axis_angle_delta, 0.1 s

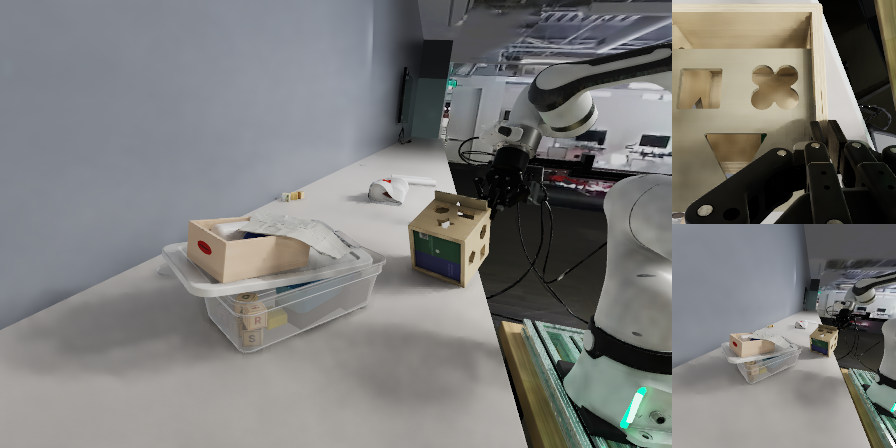R 202 -259 163, 23 46 -85, -89 45 0, 10. Camera 362 614 358, 23 -93 -29, -96 -26 7

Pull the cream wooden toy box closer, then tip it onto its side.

position: -0.9 -3.3 -1.3; rotation: 0.91 -0.41 0.09 11.1; gripper: 0.0
